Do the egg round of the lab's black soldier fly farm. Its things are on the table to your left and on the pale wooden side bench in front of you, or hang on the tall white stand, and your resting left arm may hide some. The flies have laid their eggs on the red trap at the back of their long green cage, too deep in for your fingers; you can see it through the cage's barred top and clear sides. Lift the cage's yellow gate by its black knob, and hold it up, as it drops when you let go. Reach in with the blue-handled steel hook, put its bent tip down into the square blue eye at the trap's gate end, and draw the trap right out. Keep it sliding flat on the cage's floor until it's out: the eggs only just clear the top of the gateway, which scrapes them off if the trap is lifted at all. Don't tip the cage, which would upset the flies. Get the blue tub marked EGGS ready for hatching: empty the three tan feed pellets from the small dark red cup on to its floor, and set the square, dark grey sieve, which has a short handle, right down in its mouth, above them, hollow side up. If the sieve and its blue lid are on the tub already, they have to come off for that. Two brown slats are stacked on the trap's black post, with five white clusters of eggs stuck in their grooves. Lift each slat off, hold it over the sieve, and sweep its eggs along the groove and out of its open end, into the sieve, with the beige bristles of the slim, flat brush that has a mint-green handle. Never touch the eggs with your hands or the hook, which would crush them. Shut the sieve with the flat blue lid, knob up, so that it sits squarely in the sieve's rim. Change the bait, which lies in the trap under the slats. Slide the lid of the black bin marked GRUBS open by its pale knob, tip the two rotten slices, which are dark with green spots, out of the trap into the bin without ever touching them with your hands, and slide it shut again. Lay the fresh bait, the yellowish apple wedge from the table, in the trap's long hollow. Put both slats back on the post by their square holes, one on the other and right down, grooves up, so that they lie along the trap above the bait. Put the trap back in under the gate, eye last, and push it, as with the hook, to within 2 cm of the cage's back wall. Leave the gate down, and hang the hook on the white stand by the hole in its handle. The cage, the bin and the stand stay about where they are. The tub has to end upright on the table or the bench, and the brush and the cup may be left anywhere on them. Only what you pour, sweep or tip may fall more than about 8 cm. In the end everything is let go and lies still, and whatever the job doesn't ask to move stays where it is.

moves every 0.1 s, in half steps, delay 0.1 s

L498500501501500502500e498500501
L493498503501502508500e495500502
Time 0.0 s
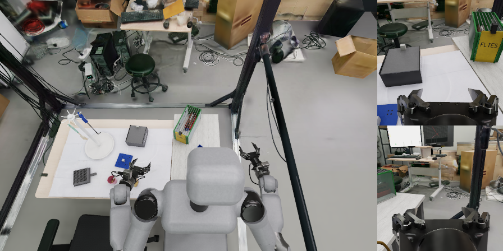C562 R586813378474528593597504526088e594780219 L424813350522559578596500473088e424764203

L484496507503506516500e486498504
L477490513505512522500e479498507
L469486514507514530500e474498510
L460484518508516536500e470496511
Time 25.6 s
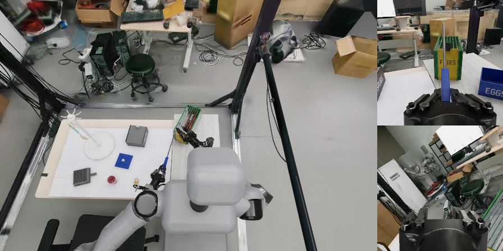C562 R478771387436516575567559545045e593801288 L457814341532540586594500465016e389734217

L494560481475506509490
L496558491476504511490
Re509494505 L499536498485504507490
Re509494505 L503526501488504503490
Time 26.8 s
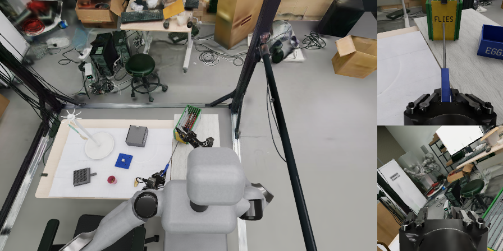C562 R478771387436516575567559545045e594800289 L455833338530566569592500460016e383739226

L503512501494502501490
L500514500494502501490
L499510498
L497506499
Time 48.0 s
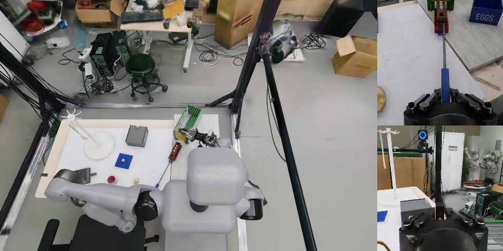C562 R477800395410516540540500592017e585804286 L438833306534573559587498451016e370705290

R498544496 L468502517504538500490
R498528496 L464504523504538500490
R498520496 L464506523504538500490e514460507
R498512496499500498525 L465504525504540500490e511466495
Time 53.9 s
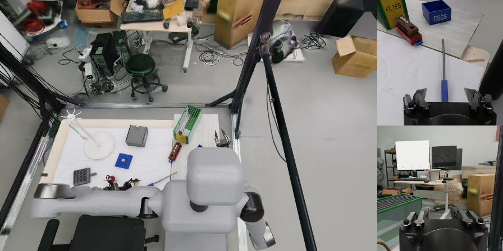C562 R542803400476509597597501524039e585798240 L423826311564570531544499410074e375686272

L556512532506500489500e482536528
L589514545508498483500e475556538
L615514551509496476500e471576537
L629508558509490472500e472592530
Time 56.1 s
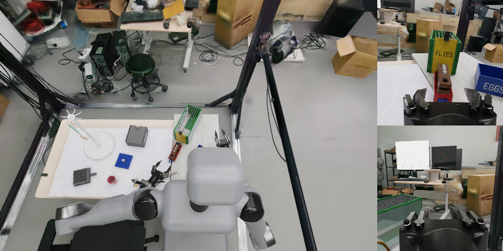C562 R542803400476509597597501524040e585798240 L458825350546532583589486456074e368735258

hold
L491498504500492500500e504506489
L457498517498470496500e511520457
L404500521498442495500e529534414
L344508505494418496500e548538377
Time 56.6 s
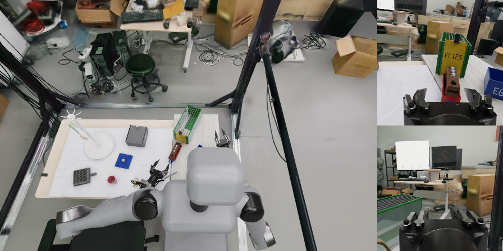C562 R542803400476509597597501524040e585798240 L448824353528531591596484476074e372738249

L295514463488404499500e568526355
L262516410485396505500e586506347
L253510357481396511500e598486353
L283498326480406514500e597472375
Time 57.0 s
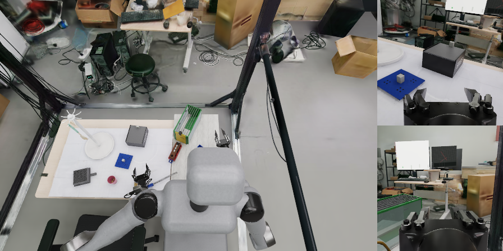C562 R542803400476509597597501524040e585798240 L403827338461540583588489546074e386741223

L332488332482426515500e584466405
L402486386489454509500e556474444
L460492450495480504500e522488477
L491496489
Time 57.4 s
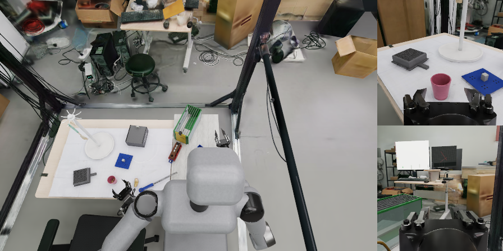C562 R542803400476509597597501524040e585798240 L380825315432542560566499575074e398737209

hold
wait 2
L491508504
L485516511
L472526526
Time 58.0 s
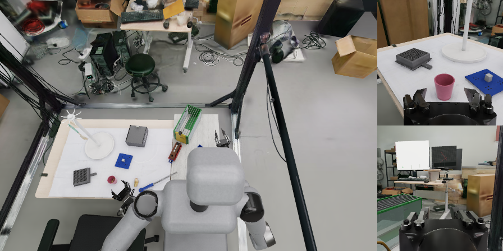C562 R542803400476509597597501524040e585798240 L378827316432543559565499576074e398739209

L463534534e501540508
L457536537e506544508
L455536531
L463530525
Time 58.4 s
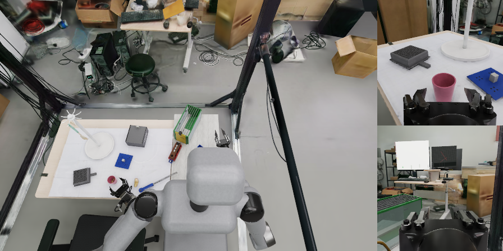C562 R542803400476509597597501524040e585798240 L371834322432543559565499576074e398745211

L473522523
L484516514
L489512509e508516499
L495508504498502501462e511510495
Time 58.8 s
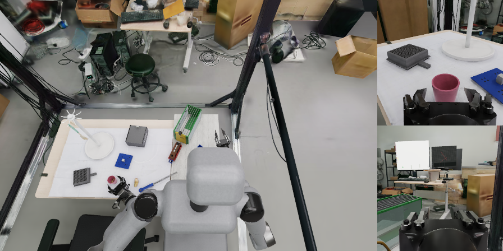C562 R542803400476509597597501524040e585798240 L368837326432542560566499575074e397749213

L496504500500500500462
L498500501500500500472
L498502501500500500490
L500502500500500500489
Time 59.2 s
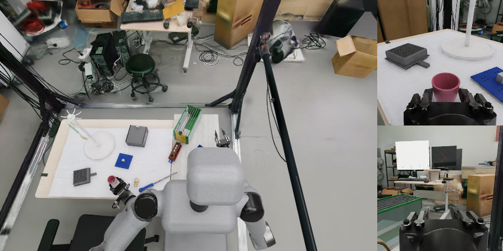C562 R542803400476509597597501524040e585798240 L367837326432542560566499575047e398749212

L499502498500500500489
L499486498
L500472500
L501442502
L502418504
L502406505
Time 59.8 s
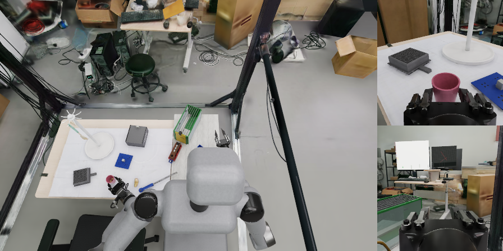C562 R542803400476509597597501524040e585798240 L367828325432543559565499576047e397743211

L504404505
L503426503
L503448503
L502476499
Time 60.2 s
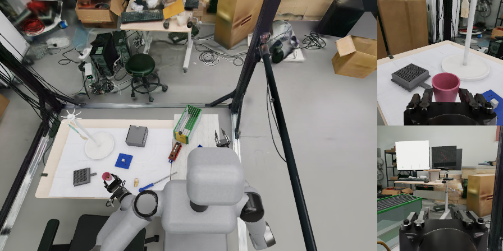C562 R542803400476509597597501524040e585798240 L367814325432543560566499575047e397733209

L501490502
hold
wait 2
L506498508501502502490e500504500
L516494526503508503490e501514502
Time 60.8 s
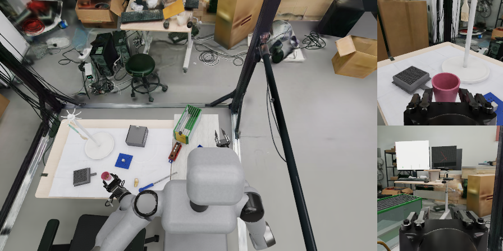C562 R542803400476509597597501524040e585798240 L367812326432542560566499575047e398732208

L531490550511518504490e503524501
L548484573514526507490e507536501
L564480587517532508490e508552503
L586472604520540511490e510562507
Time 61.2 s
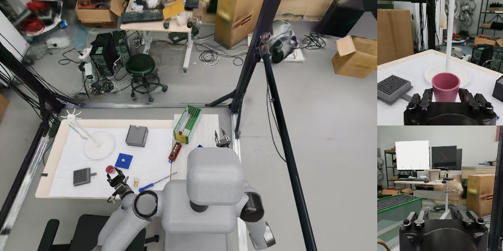C562 R542803400476509597597501524040e585798240 L377809340443533575579496561047e399739209

L609468609522546514490e512570512
L634468611523552516490e513578518
L658466606522556519490e513584525
L678466597521560523490e515588533
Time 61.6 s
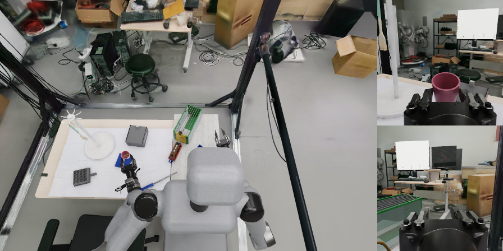C562 R542803400476509597597501524040e585798240 L404801362473514595596501527047e401754212

L697470586522564525490e515590539
L709478570521564528490e517592547
L715488552519564533490e517590556
L715498534516562536490e517584562
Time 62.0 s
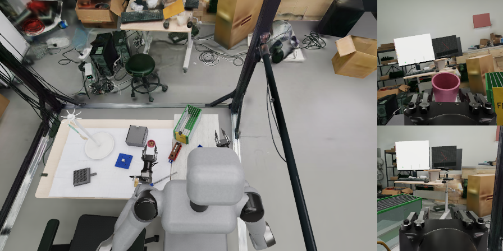C562 R542803400476509597597501524040e585798241 L447796376520498598596522481047e404771221

L706512519515560537490e515578568
L696522506515558539490e517574571
L675534498515552542490e516566574
L652542492512546541490e515558572
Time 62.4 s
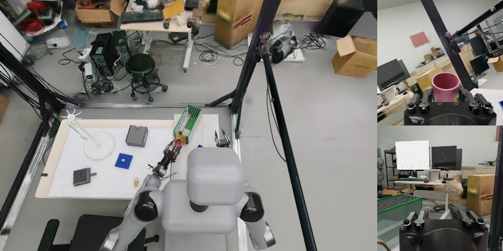C562 R542803400476509597597501524040e585798241 L487802377558502581569551449047e407785234

L629546490511542539490e514548570
L604548492510536537490e512540565
L579544495509528533490e511532559
L559538495506522528490e508524547
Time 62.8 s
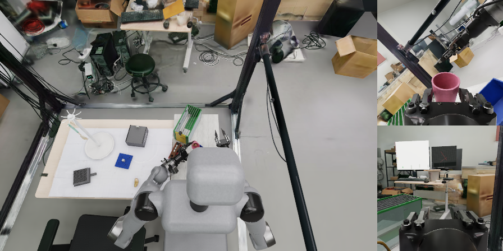C562 R542803400476509597597501524040e585798241 L509812375575516564537570439047e410793246

L540528497505516520490e507516534
L522516501503508512490e504510523
L510506502e502504510
L504502500
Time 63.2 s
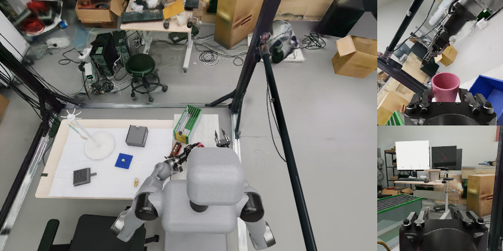C562 R542803400476509597597501524040e585798241 L514815374578522559526575439047e411796251

hold
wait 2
L500500500513504509490
L500500500526508519490
L499500498543512533490
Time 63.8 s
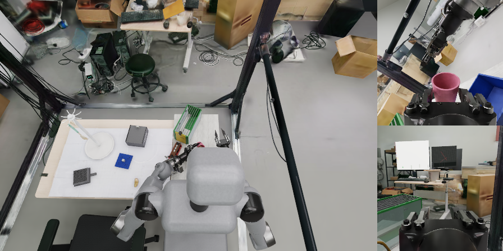C562 R542803400476509597597501524040e585798241 L514815374578522559519582445047e409795253

L499502498557516544490
L503500497561518547490
L503498497561518547490
L503498497563518546490
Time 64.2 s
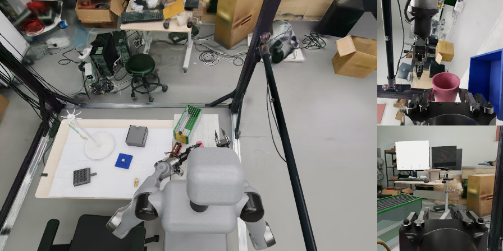C562 R542803400476509597597501524040e585798241 L513816375577522560483598485047e404793256

L503498497563520548490
L501502497562518549490
L501500497561518547490
L503500497561518547490
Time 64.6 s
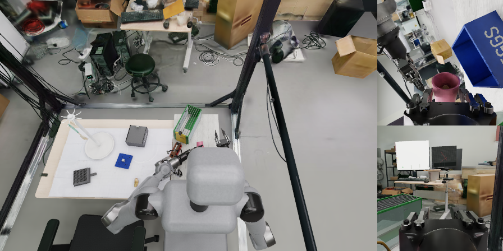C562 R542803400476509597597501524040e585798241 L513815375577522560452581533047e398789262

L501500497563518546490
L500500496547514536490
L500504496534510526490
L501500497517506514490
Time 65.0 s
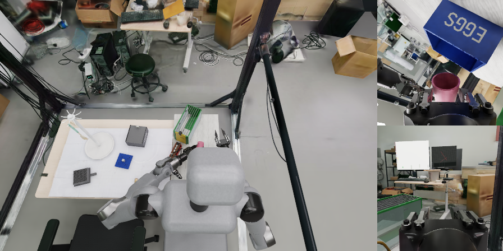C562 R542803400476509597597501524040e585798241 L513815375577521561438548562047e393786266

L501500497504502505490
hold
hold
hold
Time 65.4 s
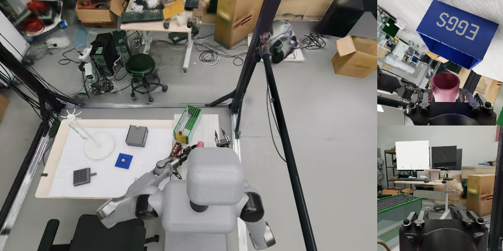C562 R542803400476509597597501524040e585798241 L514815375577521560438546564047e393786267

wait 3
L500500500483496488490
L500502500467492475490
L501498502445486457490
L499498503426480443490
L497500503420476440490
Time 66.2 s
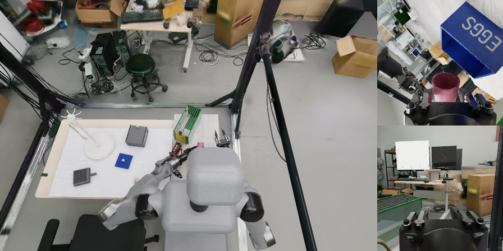C562 R542803400476509597597501524040e585798241 L514815375578522559452581533047e397788263

L497500503420476440490
L499498503422478439490
L497496503422478439490
L497498503422476439490
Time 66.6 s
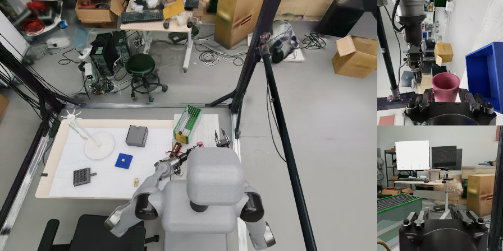C562 R542803400476509597597501524040e585798241 L514816374578522558493596472047e405794255

L497498503422476439490
L499498503422478439490
L498498505420478440490
L496498506437482454490
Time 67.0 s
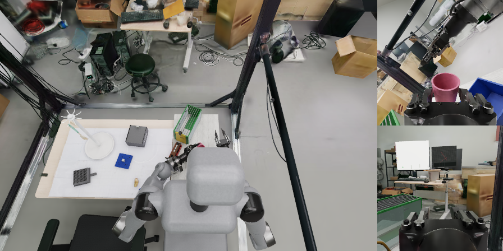C562 R542803400476509597597501524040e585798241 L515816374579522558538557427047e414797250

L497496503458486466490
L496472502479492483490
L497452499493498494490
L476430487
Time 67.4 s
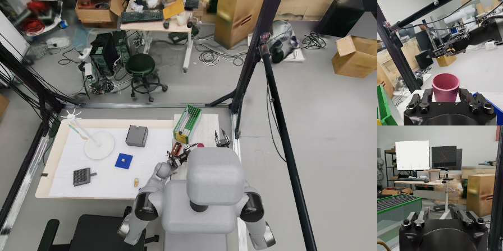C562 R542803400476509597597501524040e585798241 L514813373578522558549536420047e418798247

L457430473
L456448471
L468464477
L483484488
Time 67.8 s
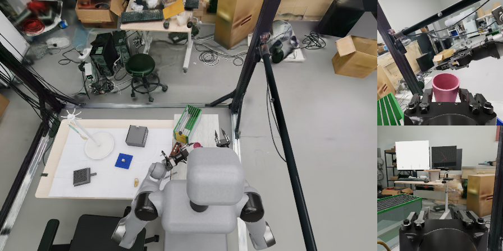C562 R542803400476509597597501524040e585798241 L507801368579521558549536421047e413794243

L492496497
hold
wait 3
L481508511497494499490e502498495
L432526535488480497490e502494486
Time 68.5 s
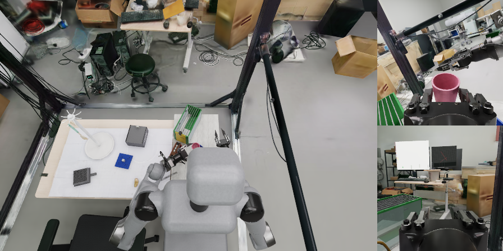C562 R542803400476509597597501524040e585798241 L505800368578521559550535421047e412792240

L364552559475462494490e505488472
L303572569465448492490e507484462
L261582560462438489490e509480456
L245578538464436488490e508476455
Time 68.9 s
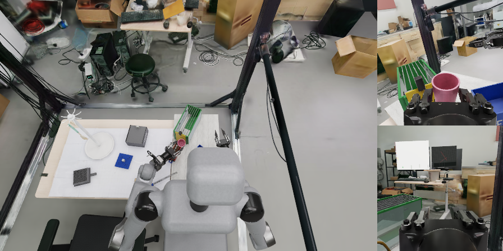C562 R542803400476509597597501524040e585798241 L471812380558531575576515436047e413790235

L260568512468442488490e507476457
L301550496476454491490e507480466
L370530489487470495490e505488478
L442514493495486498490e504494489
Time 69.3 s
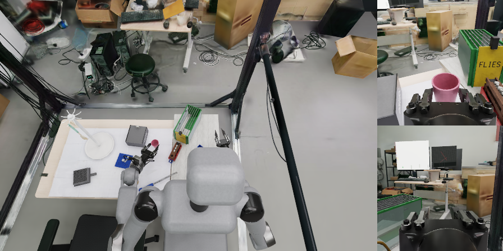C562 R542803400476509597597501524040e585798241 L433822381534542584593500462047e414786229

L488506497
hold
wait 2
L500514500
L500524500
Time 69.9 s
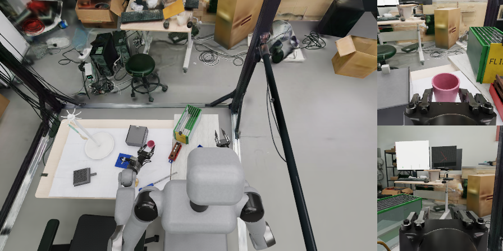C562 R542803400476509597597501524040e585798241 L431823381533542584593499464047e414786228

L500546500
L498560501
L500560500
L500552500
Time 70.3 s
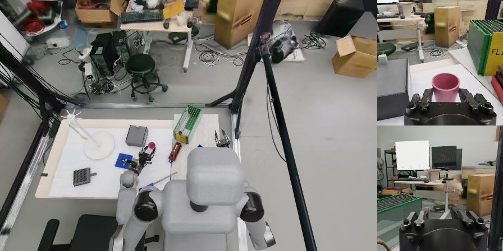C562 R542803400476509597597501524040e585798241 L431833380533542584593499464047e415787228

L499532503
L498520501
L499504503501500502520
L501502502500500500519
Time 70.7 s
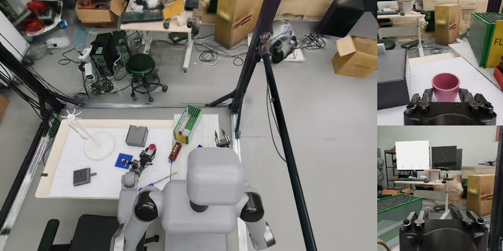C562 R542803400476509597597501524040e585798241 L431837381533543584593499464050e416788229

L501500502500500500516
L501500502500500500505
hold
hold
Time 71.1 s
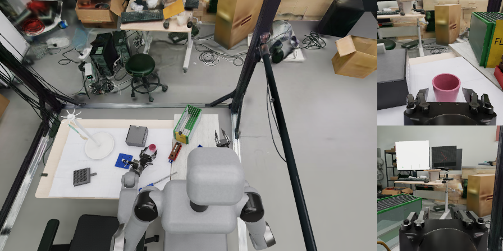C562 R542803400476509597597501524040e585798241 L431837381533543584593499464066e416787229

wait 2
L499480492
L495460485
L491422480503496501500
L489400476503492501500
L495384485503482501500
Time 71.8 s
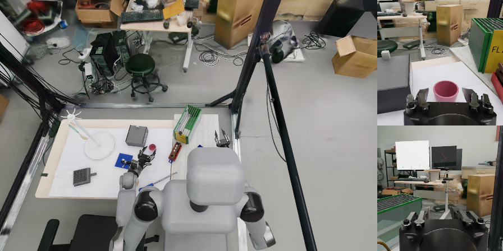C562 R542803400476509597597501524040e585798241 L429825377530543585594499467066e418785225

L499380494503472501500
L506398499504476500500
L507422501504484500500e506496493
L503460501504500518474e458472495
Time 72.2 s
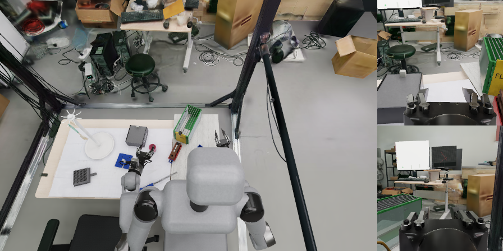C562 R542803400476509597597501524040e585798241 L428807377515542589599499484066e421783220

L508484499505518535474
L505498498508532562481
L505502498511540583495
L509504496512544589500
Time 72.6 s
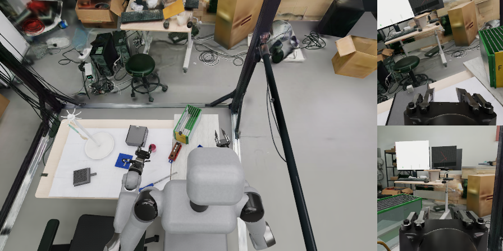C562 R542803400476509597597501524040e585798241 L428805377513542590585541468041e407773221

L509504496511544587500
L508504494511544587500
L508504494512546589500
L508506494512546589500
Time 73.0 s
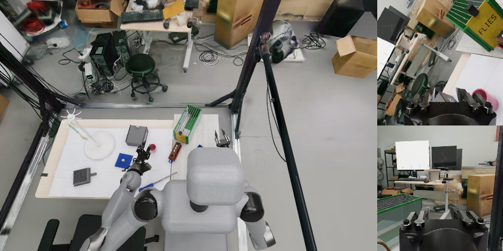C562 R542803400476509597597501524040e585798241 L428805377513542590529585456041e389756226

L505506496512544589500
L503506497512542589500
L504506498511542587500
L505508496506534567500
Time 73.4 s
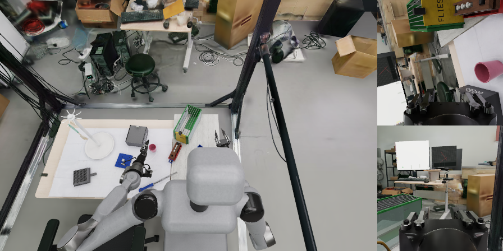C562 R542803400476509597597501524040e585798241 L428805377513542590458585467041e378741236

L503506497504524549500
L501504497503512525500
L502502499501504506500
hold
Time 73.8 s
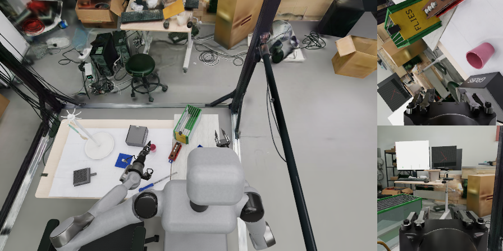C562 R542803400476509597597501524040e585798241 L428805376513543589438574474041e374735241

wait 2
L491500504499498503500e502502499
L464498512502494510500e506514489
L426490525506488517500e517532475
L383488533506480524500e527550463
